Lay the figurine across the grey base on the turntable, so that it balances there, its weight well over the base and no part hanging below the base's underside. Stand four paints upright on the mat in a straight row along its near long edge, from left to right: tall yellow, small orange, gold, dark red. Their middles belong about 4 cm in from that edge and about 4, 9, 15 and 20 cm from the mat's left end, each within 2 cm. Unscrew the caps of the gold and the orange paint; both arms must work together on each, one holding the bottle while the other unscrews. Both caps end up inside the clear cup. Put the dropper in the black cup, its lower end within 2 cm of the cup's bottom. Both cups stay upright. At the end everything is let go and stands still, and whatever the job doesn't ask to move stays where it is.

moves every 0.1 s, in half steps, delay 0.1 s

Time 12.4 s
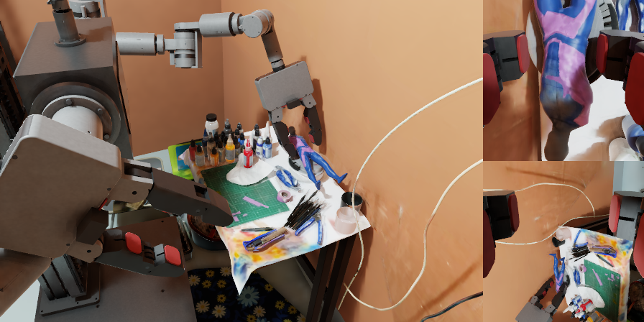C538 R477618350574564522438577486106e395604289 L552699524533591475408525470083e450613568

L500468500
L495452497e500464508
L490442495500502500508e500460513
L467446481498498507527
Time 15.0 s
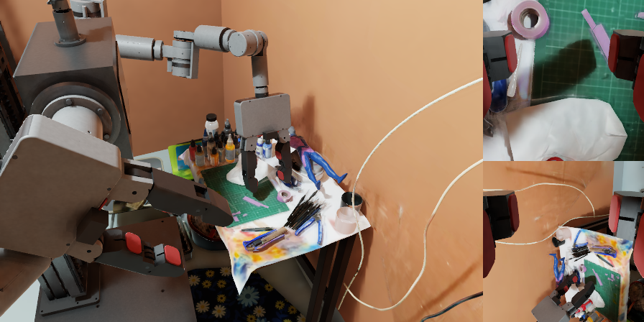C538 R477618350574564522438577486106e395604289 L519711487509594467409494460106e450617557

L500506500e501494504
Le502492506
hold
hold
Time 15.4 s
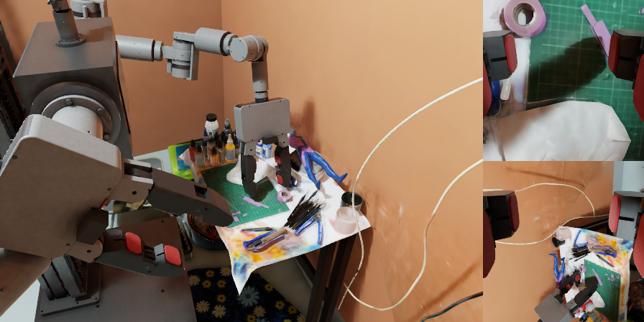C538 R477618350574564522438577486106e395604289 L518714487508594466409493460106e450617557

hold
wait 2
L501502502
L501502504
L499502504
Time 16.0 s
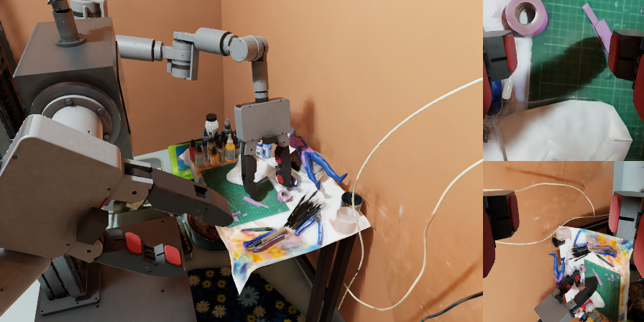C538 R477618350574564522438577486106e395604289 L519714487508594467409494460106e450617557

L499502504
L501502504
hold
L501504502
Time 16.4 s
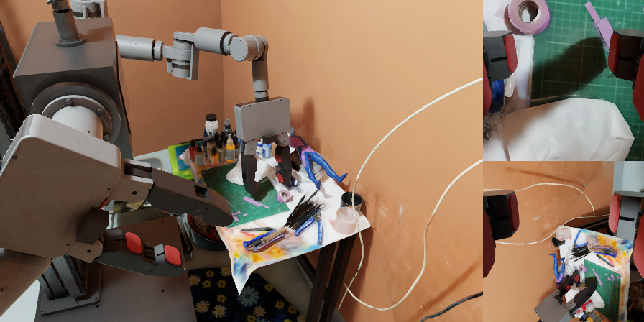C538 R477618350574564522438577486106e395604289 L519714488508594467409494460106e450617558

L501506502e502488506
Le502484506
hold
hold
hold
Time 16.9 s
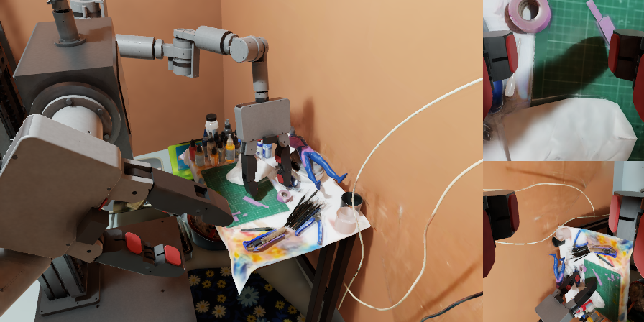C538 R477618350574564522438577486106e395604289 L519714489508594467408494460106e450616559

hold
L498502501
L496502501
L491502499
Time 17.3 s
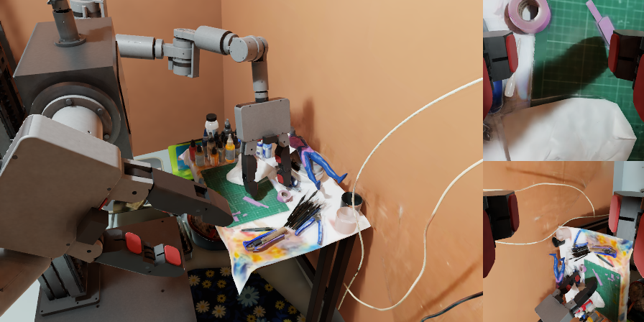C538 R477618350574564522438577486106e395604289 L519714488509594467408494460106e450616559

L486500494
L483500493
L482502495
L484502495
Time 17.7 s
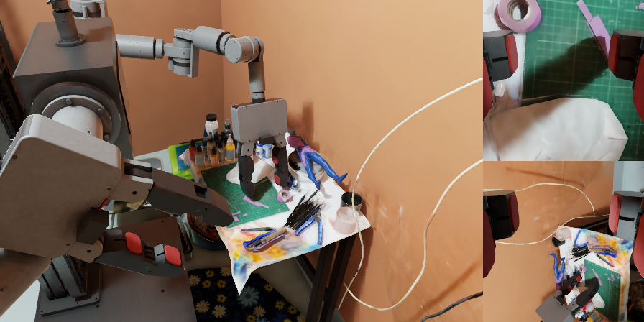C538 R477618350574564522438577486106e395604289 L516714487509594467408494460106e450617562

L484502495e499492517
L491496499e502486512
L496492499
L508490504503500501500
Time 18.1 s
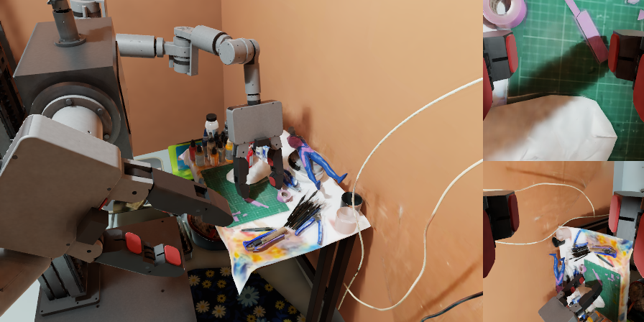C538 R477618350574564522438577486106e395604289 L513715486508594467408494460106e450616564

L514494510
L514498512505500503500
L514502512508500504500
L509500503
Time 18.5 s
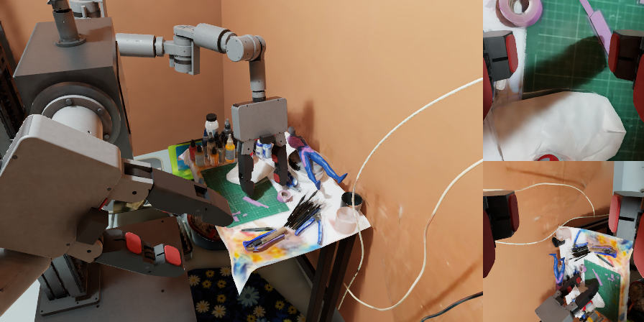C538 R477618350574564522438577486106e395604289 L516714489507595470409494459106e450613559

L505504503
L503504501
hold
hold
